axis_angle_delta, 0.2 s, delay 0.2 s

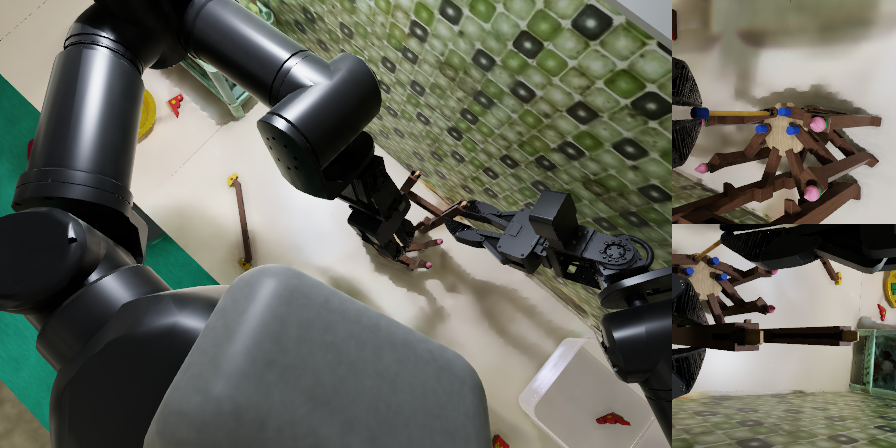R 383 -41 220, -9 70 -71, 99 13 0, 16. L 284 -16 211, 6 -51 -86, 99 12 -1, 9. Camera 160 37 851, 11 10 -99, 67 -74 0

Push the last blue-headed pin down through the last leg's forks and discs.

right position: 0.0 0.0 0.0; gripper: 0.0
left position: -0.2 0.0 -0.8; rotation: 0.28 0.74 -0.62 0.2; gripper: 0.0
